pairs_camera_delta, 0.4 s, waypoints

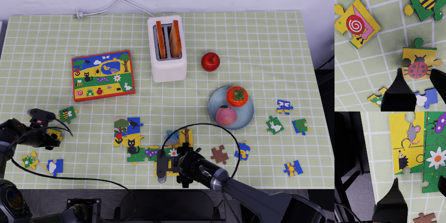R 57 192 790, -2 23 97, 2 -97 23, 68. L -439 109 816, -1 25 97, 97 24 -6, 49. Camera 848, 0 -25 -97

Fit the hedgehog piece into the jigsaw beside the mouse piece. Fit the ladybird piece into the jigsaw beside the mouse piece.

R: position x=+154 y=-47 z=+8 rotation rx=-1.4 ry=+7.2 rz=+24.1 grip=+1 | L: position x=+146 y=+44 z=-21 rotation rx=-0.2 ry=-1.9 rz=-10.8 grip=-7
